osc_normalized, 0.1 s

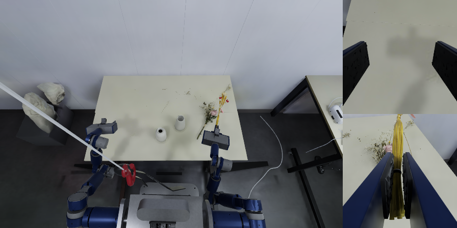R 513 -309 211, 84 -24 -49, -25 -97 4, 8. L 519 405 225, 63 6 -77, 9 -100 0, 65. Camera 67 -25 1235, 47 2 -88, 3 -100 0

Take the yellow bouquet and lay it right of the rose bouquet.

[-0.020, -0.129, -0.096, 0.016, -0.003, -0.081, 1.00, 0.000, 0.000, 0.000, 0.000, 0.000, 0.000, -0.54]
